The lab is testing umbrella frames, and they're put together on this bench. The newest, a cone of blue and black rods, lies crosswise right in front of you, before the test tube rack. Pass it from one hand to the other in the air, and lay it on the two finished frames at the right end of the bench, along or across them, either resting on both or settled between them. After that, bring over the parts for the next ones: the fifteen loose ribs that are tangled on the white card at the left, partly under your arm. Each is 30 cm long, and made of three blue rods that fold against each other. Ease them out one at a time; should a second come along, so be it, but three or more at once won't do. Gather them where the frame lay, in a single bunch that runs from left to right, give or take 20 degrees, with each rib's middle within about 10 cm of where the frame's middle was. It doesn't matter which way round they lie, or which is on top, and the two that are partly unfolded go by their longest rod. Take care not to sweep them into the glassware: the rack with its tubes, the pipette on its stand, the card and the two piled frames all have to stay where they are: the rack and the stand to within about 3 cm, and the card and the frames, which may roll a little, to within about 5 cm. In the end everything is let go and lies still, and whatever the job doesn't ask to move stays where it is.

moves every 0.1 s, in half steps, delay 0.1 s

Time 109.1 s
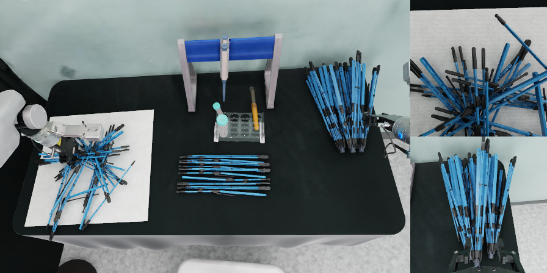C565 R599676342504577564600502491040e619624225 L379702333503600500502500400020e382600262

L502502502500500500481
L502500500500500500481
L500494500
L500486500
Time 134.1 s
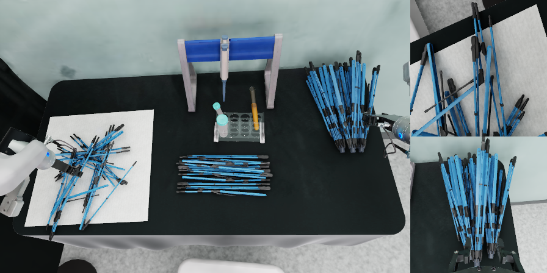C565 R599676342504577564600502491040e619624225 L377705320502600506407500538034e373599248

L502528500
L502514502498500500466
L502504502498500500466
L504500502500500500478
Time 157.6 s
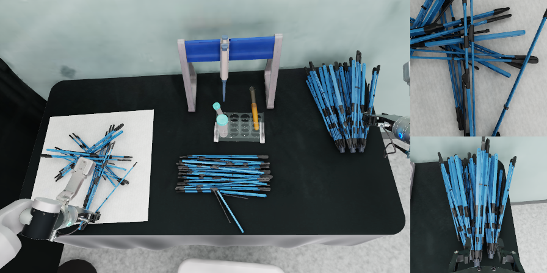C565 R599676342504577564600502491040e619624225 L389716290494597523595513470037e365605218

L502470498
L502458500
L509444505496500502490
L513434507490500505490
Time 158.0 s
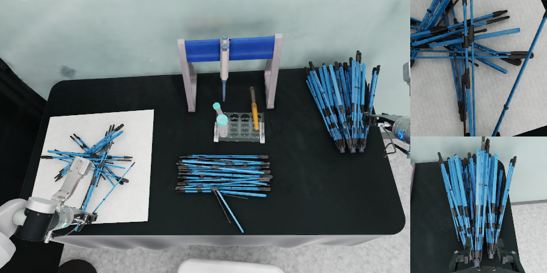C565 R599676342504577564600502491040e619624225 L390709288493598520595513470037e365605214

L528430518492500505490
L538430523492502505490
L555430525490504503490
L567432528490502503490
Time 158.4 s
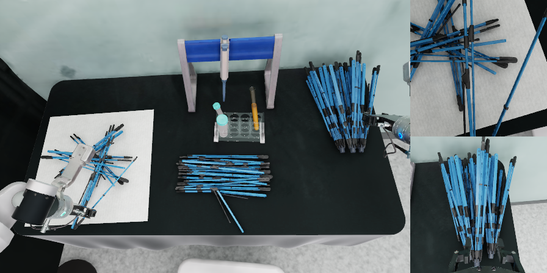C565 R599676342504577564600502491040e619624225 L396697290490599512595513470037e366605219

L581432531490504505490
L593432534490504505490
L561460527496504504490
L514480519503504506490
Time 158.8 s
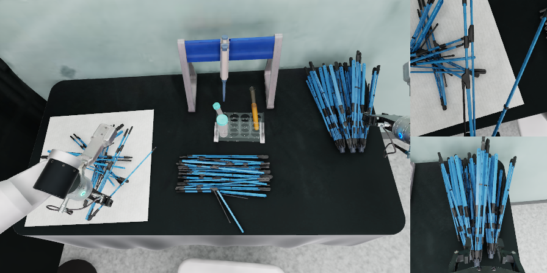C565 R599676342504577564600502491040e619624225 L411685294488599504594513469037e368599234

L504498504e500506500
L506500501e498510498
L508502497
L508502499
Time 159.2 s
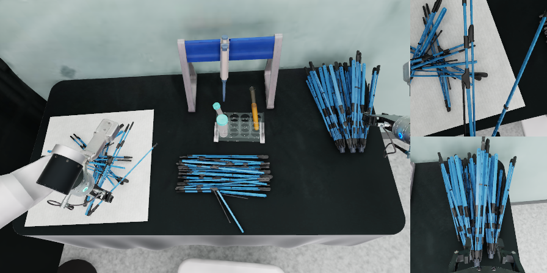C565 R599676342504577564600502491040e619624225 L411683295486599505594515468037e369596237

L506502499
hold
hold
hold
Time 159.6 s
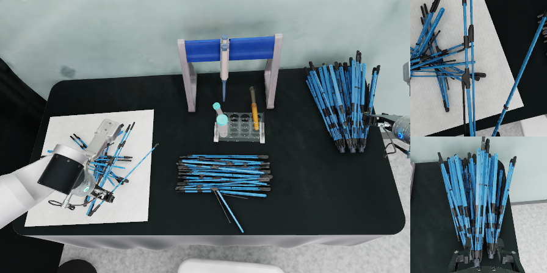C565 R599676342504577564600502491040e619624225 L412684295487599505594514468037e369596238

L518510504500516498490
L535520511500532498490
L541526508498536500490
L541528506498536500490
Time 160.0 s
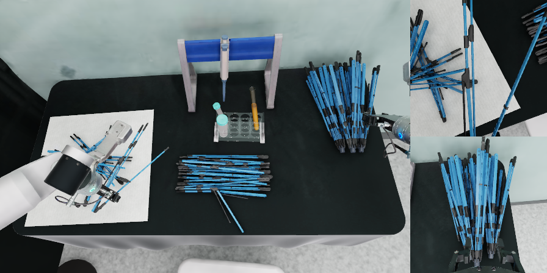C565 R599676342504577564600502491040e619624225 L417686297489599507588513454037e371596241

L543528508498536500490
L543526508498536500490
L547522510498538502490
L551520509498536502490e535478553
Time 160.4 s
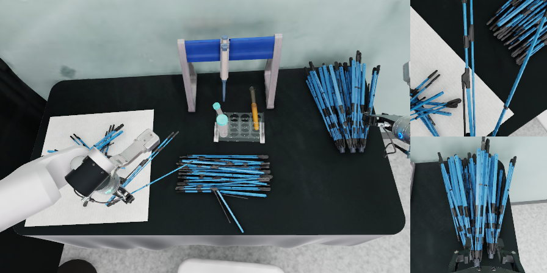C565 R599676342504577564600502491040e619624225 L426691300491599510572513432037e375596250

L555518513498536500490e541468558
L554510519500538502490
L558508521500536502490
L564508518498536500490
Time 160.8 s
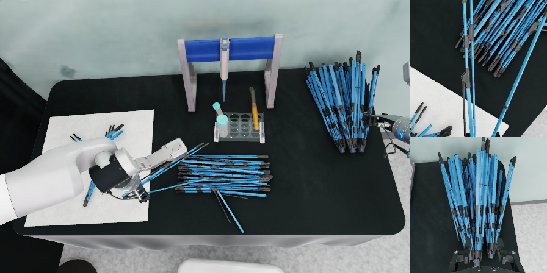C565 R599676342504577564600502491040e619624225 L438694302493599511551513415037e383592261

L566506520500538500490e561468555
L566506520500536502490e567464552
L560504523500536504490
L562506522500538502490
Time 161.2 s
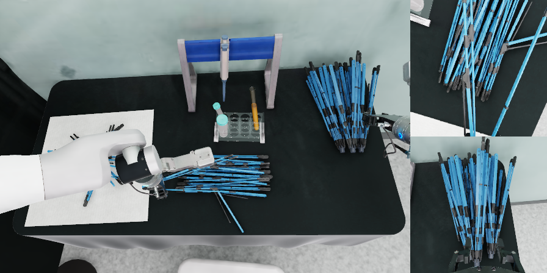C565 R599676342504577564600502491040e619624225 L452696306497599511527512404037e395587271

L562510522500534500490
L562516522502532500490
L556532519502524502490
L549544514500516502490
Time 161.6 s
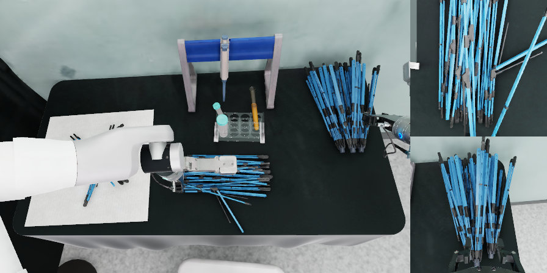C565 R599676342504577564600502491040e619624225 L466699310500599513503513401037e407586279

L533534509498510502490e528534520
L512528503e507534509
L502532500
L498528500
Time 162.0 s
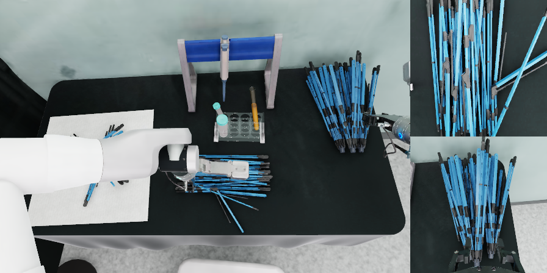C565 R599676342504577564600502491040e619624225 L471706312500599512496512401037e413591283

L498518500
L498508502500500500514
L498504502500500500510
L498502502502500500508
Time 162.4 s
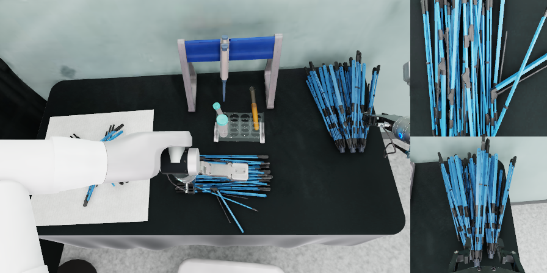C565 R599676342504577564600502491040e619624225 L471709311500599512496512401041e413593283

hold
hold
hold
L498484502
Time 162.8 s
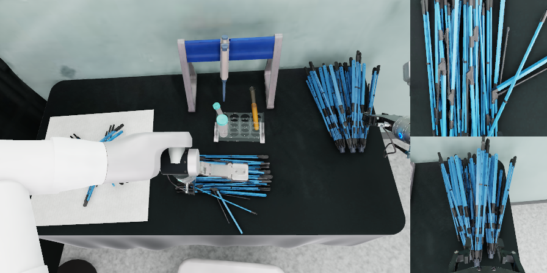C565 R599676342504577564600502491040e619624225 L471709311500599512496512401046e413593283

L498468502
L500432504
L500406502
L503434508
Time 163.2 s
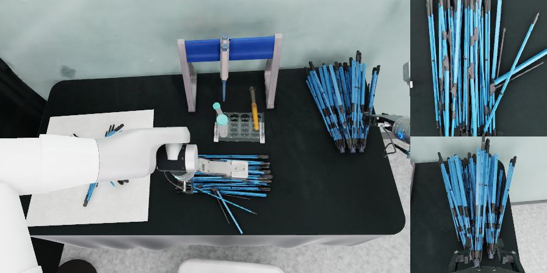C565 R599676342504577564600502491040e619624225 L471700311499599511496511401046e412589282

L503476508
hold
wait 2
L497498508500498498500e496500498
L489494533501498494500e488500495
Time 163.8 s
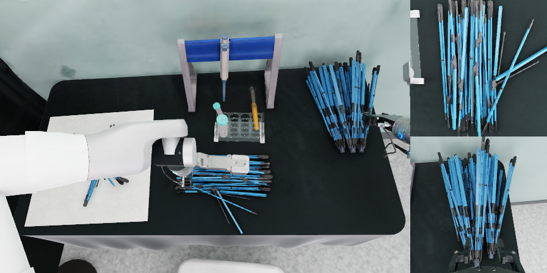C565 R599676342504577564600502491040e619624225 L471694312500599512496512401046e410584280

L476486568505496491500e475502490
L453478597509496489500e464504483
L426474611509496489500e454504478
L386470613507496493500e449504473
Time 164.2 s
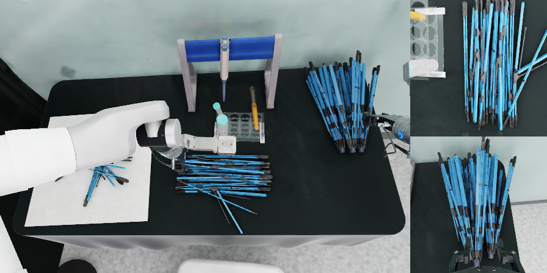C565 R599676342504577564600502491040e619624225 L465691326507599515498516401046e405585277

L349466606506500499500e445506467
L311466588503500508500e444508463
L284470558499498516500e446510461
L265474525494498523500e448512461
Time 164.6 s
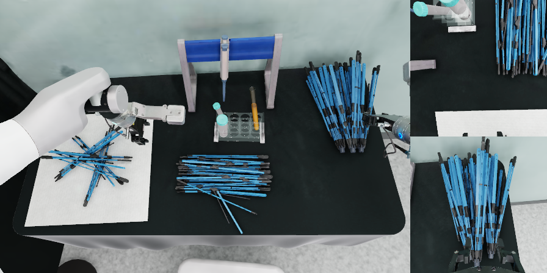C565 R599676342504577564600502491040e619624225 L432685345505598517495518402046e394586271

L262476494486496525500e454512462
L276476470482492526500e463512465
L309478457484492524500e469510469
L355482455486494517500e476508474
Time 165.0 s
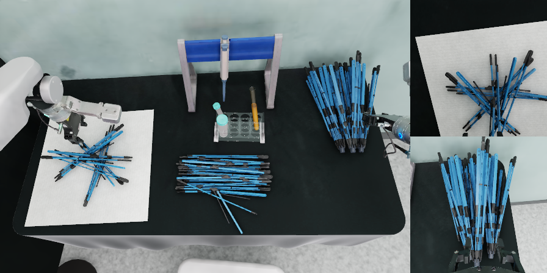C565 R599676342504577564600502491040e619624225 L386680342486599507494506400046e385588263

L415488468491496509500e487504485
L467494489e495502494
L492498499
hold
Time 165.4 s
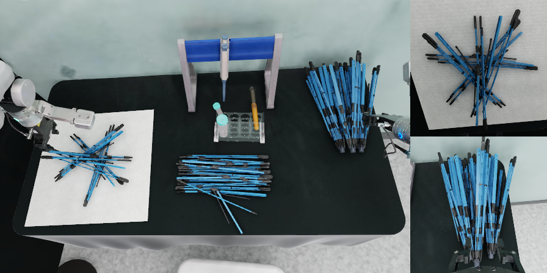C565 R599676342504577564600502491040e619624225 L370678336480598501496500400046e382590260

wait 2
L482522502500500496500
L466544501499498490500
L455556496499496488500
L456556498499498488500
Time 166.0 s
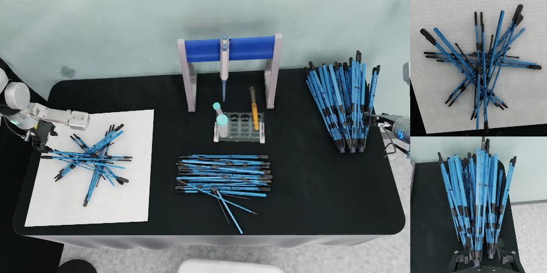C565 R599676342504577564600502491040e619624225 L366683337485599501496500400046e383593261

L460558498499498490495
L464560497499498492495
L474564496497498494500
L478566498498498496500
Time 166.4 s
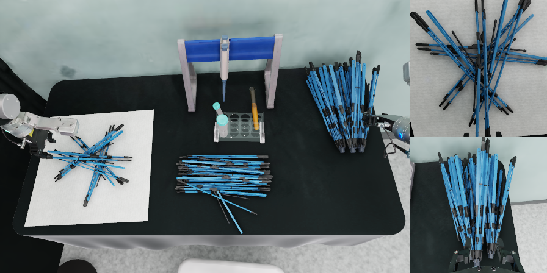C565 R599676342504577564600502491040e619624225 L358696337493600501498501400041e386602266

L488558499
L494550497
L500536498
L502528500
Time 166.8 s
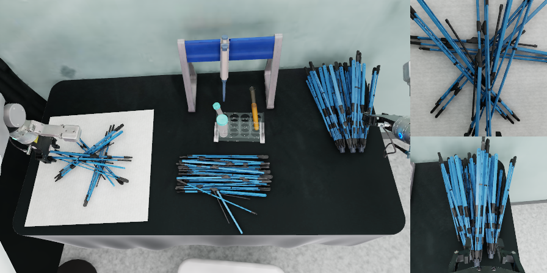C565 R599676342504577564600502491040e619624225 L356705337494600500498500400041e389610269

L502516502500500500460
L502508500500502500460
L502502502500500500472
L502500500500500500473
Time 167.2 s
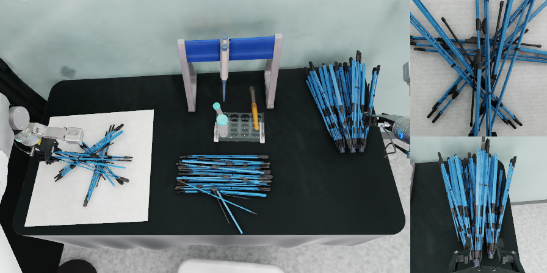C565 R599676342504577564600502491040e619624225 L356708337494600500498500400028e391612270

L502500500500500500473
L500500500500500500473
L500492500
L502486500
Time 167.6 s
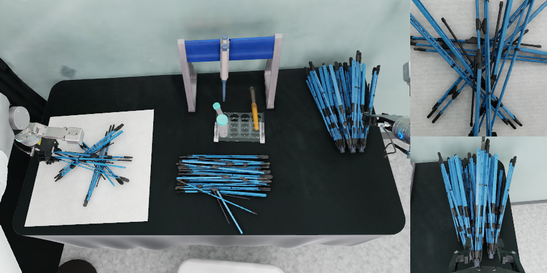C565 R599676342504577564600502491040e619624225 L356708337494600500498500400028e390611270

L500470502
L500458500
L512446501501500488490
L526438500500500476490
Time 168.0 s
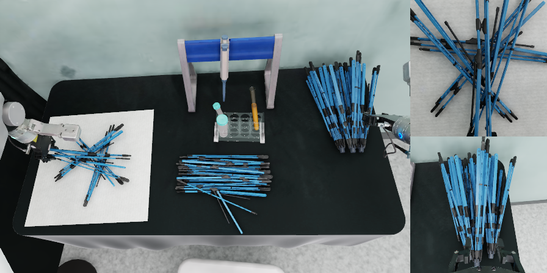C565 R599676342504577564600502491040e619624225 L357701336496600499498499400028e388607268

L548436498502500474490
L568436496502500474490
L550460497503500484490
L516484503
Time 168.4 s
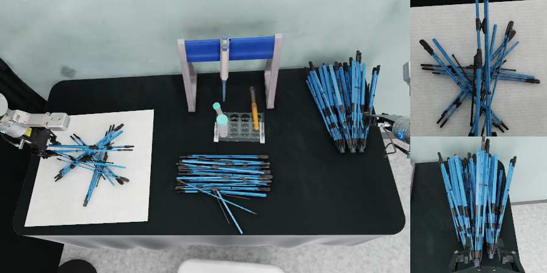C565 R599676342504577564600502491040e619624225 L367690335513599499498499400028e384602265

hold
hold
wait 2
L528502497
L558506495
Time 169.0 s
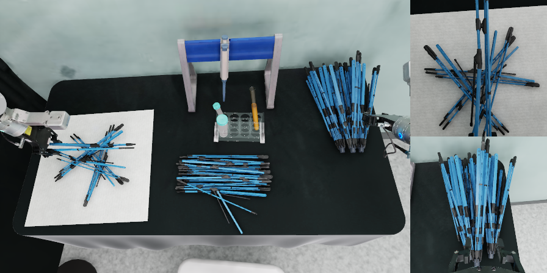C565 R599676342504577564600502491040e619624225 L369689335514599500498500400027e383600263

L572504493502502498490
L572504491504502498490
L572504491
L570504492502502500490
